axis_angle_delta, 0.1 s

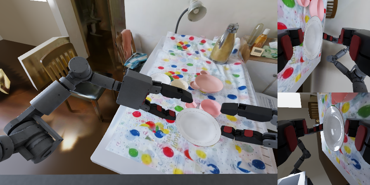R 443 -361 128, 51 78 -36, -20 -30 -93, 106. L 512 -192 129, -15 -94 -30, -5 -29 95, 106. Base. Head 0 45. Camera 134 0 604, 70 0 -71, 0 -100 0

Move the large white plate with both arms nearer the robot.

left position: -0.1 0.0 -0.2; rotation: 0.43 0.87 -0.24 0.3
base: 0.0 0.0 0.0
head: 0.0 -0.1
